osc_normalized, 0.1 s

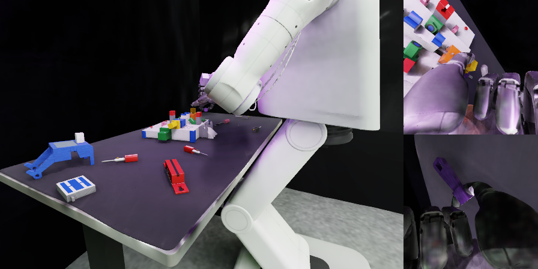R 603 -424 47, 36 -45 -82, -78 -62 0, 19, tips -37 -82 197, -34 -107 196, -18 -75 99, 1 -78 90, 19 -87 80. L 480 -70 129, 93 16 -33, 19 -98 6, 24, tips -43 80 196, -41 111 196, -17 75 101, 3 76 93, 21 82 84. Camera -30 775 243, 47 -85 -26, -88 -48 0

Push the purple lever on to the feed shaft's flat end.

[0.000, 0.000, 0.000, 0.000, 0.000, 0.000, 0.83, 0.000, 0.000, 0.000, 0.000, 0.000, 0.000, 0.000, 0.000, 0.000, 0.000, 0.000, 0.000, 0.000, 0.000, 0.000, 0.040, 0.062, 0.034, 0.018, -0.087, 0.027, 0.45, 0.000, 0.000, 0.000, 0.000, 0.000, 0.000, 0.000, 0.000, 0.000, 0.000, 0.000, 0.000, 0.000, 0.000, 0.000]
